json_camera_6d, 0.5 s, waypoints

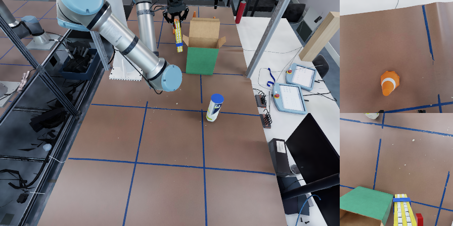R 41 -489 964, 13 45 88, -98 18 5, 33. L 403 -942 1525, 6 59 80, -21 80 -57, 50. Camera 995, 0 -57 -82
{"right": {"position": [0.041, -0.489, 0.964], "rotation": [0.133, 0.874, -0.468, -0.982, 0.179, 0.055], "gripper": 0.033}, "left": {"position": [0.403, -0.942, 1.525], "rotation": [0.976, 0.133, -0.172, -0.208, 0.796, -0.568], "gripper": 0.050}}

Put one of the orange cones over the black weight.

{"right": {"position": [0.028, -0.486, 0.953], "rotation": [-0.088, 0.816, -0.572, -0.996, -0.073, 0.050], "gripper": 0.000}, "left": {"position": [0.419, -0.919, 1.600], "rotation": [0.997, 0.067, -0.047, -0.082, 0.818, -0.570], "gripper": 0.050}}
